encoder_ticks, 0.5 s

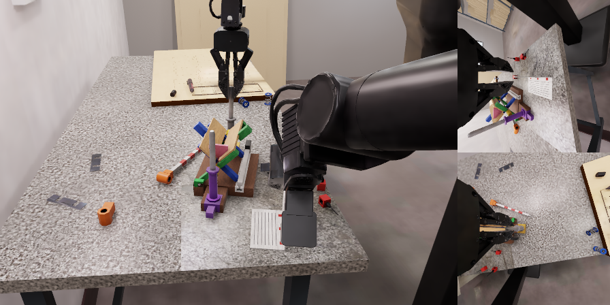R joints -129 -21 139 -113 102 -44 -24, 401 -141 171, 0 0 -100, -100 -6 0, 12. L joints -26 88 -64 -135 -146 -14 26, 240 144 102, 6 -71 -71, 100 9 0, 25. Camera 242 755 499, 16 -86 -48, -98 -18 0
575,1811,3632,758,3211,1552,1779,12,1757,3048,1324,508,384,1885,2349,25

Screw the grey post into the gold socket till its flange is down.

660,1803,3550,940,2688,1382,2146,5,1757,3048,1324,508,384,1885,2349,26
